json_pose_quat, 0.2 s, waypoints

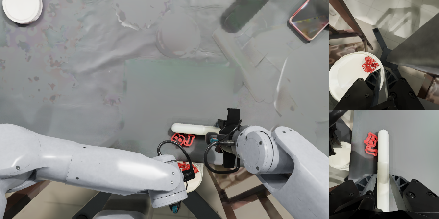R 240 -225 25, 0 32 -95, 100 -4 -1, 26. L 83 -110 -42, -30 -5 -95, -34 94 6, 5. Camera 366 -124 819, -9 4 -99, 4 -100 -5
{"right": {"position": [0.240, -0.225, 0.025], "rotation": [0.117, -0.713, -0.681, -0.114], "gripper": 0.026}, "left": {"position": [0.083, -0.110, -0.042], "rotation": [0.156, 0.176, -0.972, 0.000], "gripper": 0.005}}

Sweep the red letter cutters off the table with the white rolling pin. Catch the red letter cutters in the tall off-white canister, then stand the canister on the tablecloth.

{"right": {"position": [0.221, -0.231, 0.025], "rotation": [0.114, -0.714, -0.681, -0.117], "gripper": 0.000}, "left": {"position": [0.084, -0.107, -0.042], "rotation": [0.157, 0.176, -0.972, 0.000], "gripper": 0.000}}
